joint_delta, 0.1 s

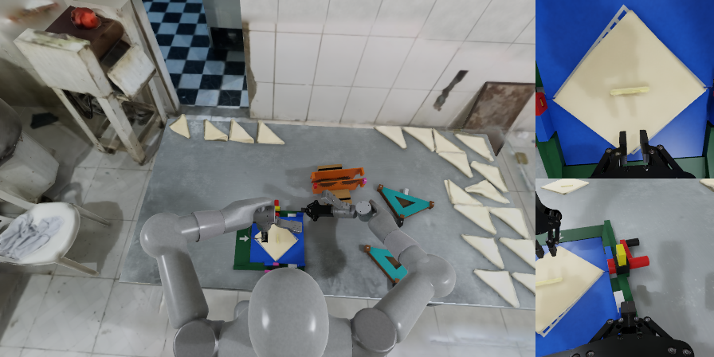R joints 71 51 -104 -69 70 -17 49, 496 -120 69, 20 90 -38, 98 -21 0, 0. L joints -101 20 118 -94 -56 53 -39, 386 49 48, 0 -4 -100, -100 5 0, 16. Camera 14 45 1227, 49 -1 -87, -1 -100 0

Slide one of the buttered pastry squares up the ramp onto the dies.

R489491504519509489512500 L505448495527490530501499
